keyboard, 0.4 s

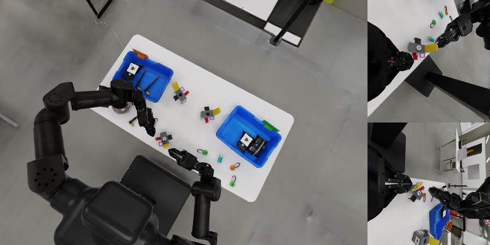R -76 1054 24, -73 54 41, 49 1 87, 0. L -183 1057 123, 17 76 -63, -96 -1 -27, 0. Camera 1152, 0 98 17, 100 0 0

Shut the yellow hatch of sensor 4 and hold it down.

R> a16 r5 w30
